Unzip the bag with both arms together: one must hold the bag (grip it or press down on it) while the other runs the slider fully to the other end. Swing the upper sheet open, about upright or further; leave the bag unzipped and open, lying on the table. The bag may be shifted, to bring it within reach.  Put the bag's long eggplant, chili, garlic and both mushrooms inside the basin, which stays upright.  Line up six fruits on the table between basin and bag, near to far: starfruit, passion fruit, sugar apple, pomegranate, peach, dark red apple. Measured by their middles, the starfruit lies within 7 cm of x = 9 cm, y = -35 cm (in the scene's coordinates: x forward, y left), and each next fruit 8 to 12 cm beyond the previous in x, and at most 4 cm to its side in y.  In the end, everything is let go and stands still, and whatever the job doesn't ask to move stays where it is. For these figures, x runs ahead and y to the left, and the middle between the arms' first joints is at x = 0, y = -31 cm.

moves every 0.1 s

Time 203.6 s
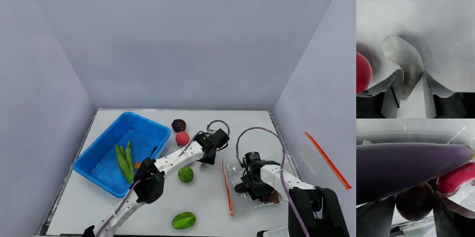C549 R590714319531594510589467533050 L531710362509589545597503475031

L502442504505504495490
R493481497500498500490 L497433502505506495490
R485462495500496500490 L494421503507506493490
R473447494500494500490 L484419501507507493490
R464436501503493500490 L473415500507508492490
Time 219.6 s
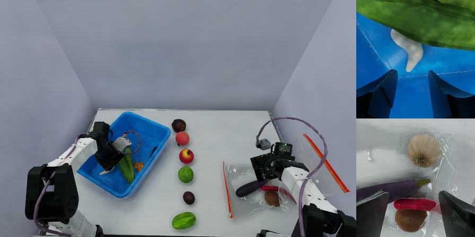C549 R595700340505586551595481523070 L414704352501597524569517430047

R502493511506502500500
R502493510505502499500
R502495507504501499500
R501496504
R500497502
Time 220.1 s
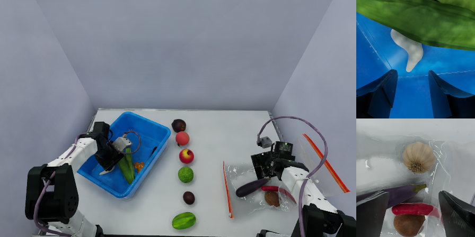C549 R596699343507583555596479520070 L414704352501597524569517430047

hold
hold
hold
R503510509
R506520519
R507529525
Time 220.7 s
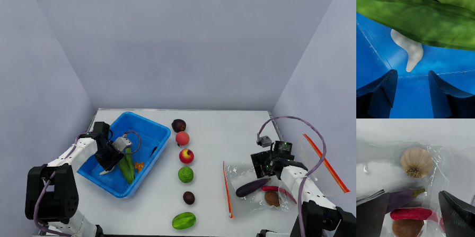C549 R597702345507583555596479520070 L414704352501597524569517430047

R507534526
R507530525
R506525526
R505519522
R504514518
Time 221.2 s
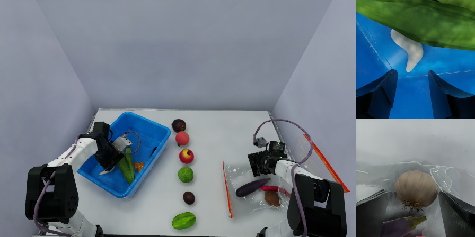C549 R598713352507584554596480520070 L414704352501597524569517430047

R503506512
R502502509
R501503506
R501503504
R500503503
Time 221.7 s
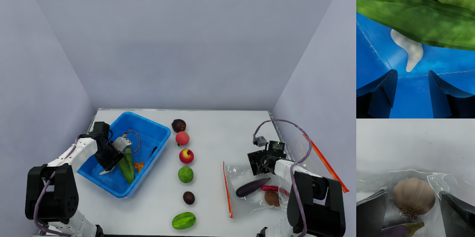C549 R599713354507583556596478520070 L414704352501597524569517430047

R501504503
R501503503499500500460
R501502503499500500460
R501502501499500500460
R500501499499500500460
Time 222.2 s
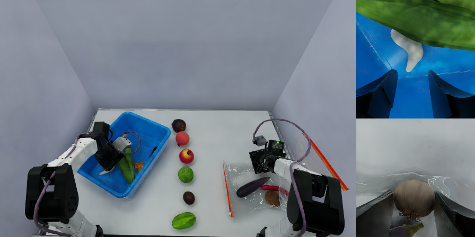C549 R599714355507583556596478520051 L414704352501597524569517430047

R489485496497500504460 L503481494502503494500
R479469494495500507460 L505462489504506489500
R467463491493500511490 L513451485506509485500
R460460489494500513490 L518446486507510483500
R461467486494500514490 L522455490506510484500
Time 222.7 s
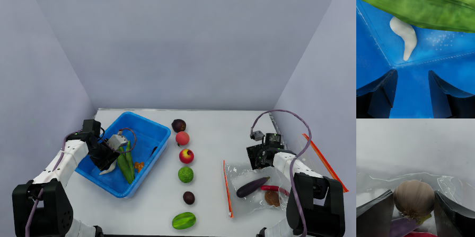C549 R592706356501586552597486521051 L416691348512595530567514427047

R458474481491500517490 L527465491504511483528
R455477480489500519490 L528473490504512482528
R457478482490500519490 L526477492504511482521
R453477483490500519490 L527476494506511482500
R451478482490500520490 L528476495507510482500
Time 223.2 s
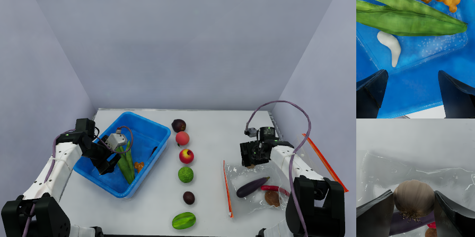C549 R578699353486589543597505522051 L424683344532590531561506421075

R448478481490500520490 L530476496508511482500
R446479481490500520490 L532477495508511481500
R446479480489500519490 L534480494507511481500
R447479481489501519490 L536483493506511480500
R461482485492501515490 L529489493504509484500
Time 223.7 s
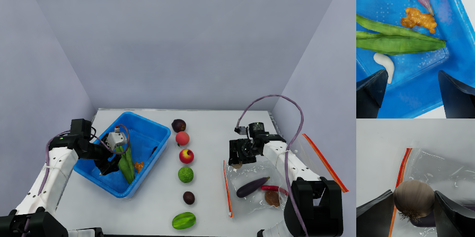C549 R560693350469588535594525522051 L433676342549580535554503416075

R462484485491501515490 L532491492503510484500
R460484484491501515490 L535491492504510484500
R452481484490500517490 L541489492505511482500
R460483486492499514490 L534490494505509485500
R461483486492500515490 L533488496505509484500
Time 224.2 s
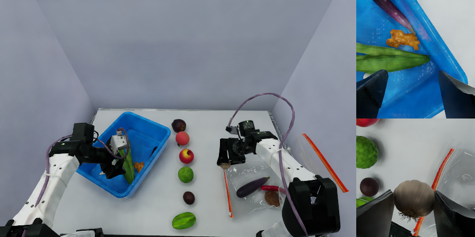C549 R546689347457586528590539520051 L442673338562571533547501411075

R460482485491501515490 L533488497505509483500
R454480484490500517490 L538489495505510481500
R462482487492500514490 L532490496504508484500
R461481487492500515490 L531488497504508483500
R460480487491500515490 L530487498505508482500
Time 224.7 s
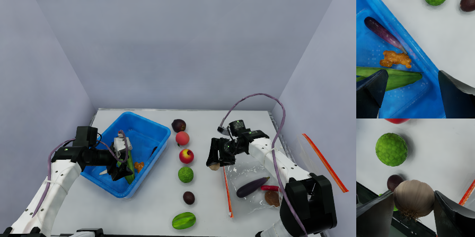C549 R533686344446582521584551515051 L451671336574559532539500408075

R453477487491500517490 L534488496505510481500
R462479491494499514490 L527490496504508484500
R461478490494499515490 L527487497504509484500
R460477492493500517490 L525486497505509483500
R453475491492500519490 L528487495505511481500
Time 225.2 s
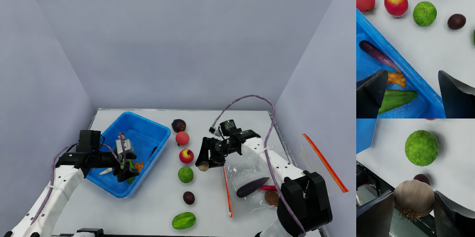C549 R520683341436575515577563510051 L459669334584547529533500405075

R461478493494499516490 L523489496504509484500
R460476492493499517490 L529486495503508487500
R459474493493499519490 L534483494502506490500
R456473492492499520490 L538484492502505491500
R451473491492499522490 L527487496501503493500
